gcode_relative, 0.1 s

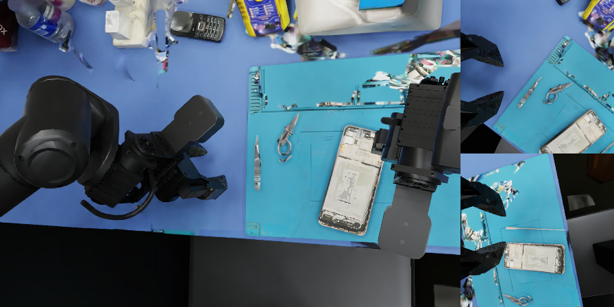R 224 -254 95, 0 -1 -100, 22 98 -1, 51. L 209 64 50, 9 -15 -98, -78 -63 2, 50. Camera 156 -204 848, 9 28 -96, 2 -96 -28

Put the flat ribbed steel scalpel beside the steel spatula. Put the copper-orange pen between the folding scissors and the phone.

T1 G91 G1 X-0.5 Y10.7 Z-1.5 A-0.2 B-0.4 C0.6 S49.9
T2 G91 G1 X2.1 Y12.0 Z-0.8 A0.4 B0.4 C-9.6 S50.0
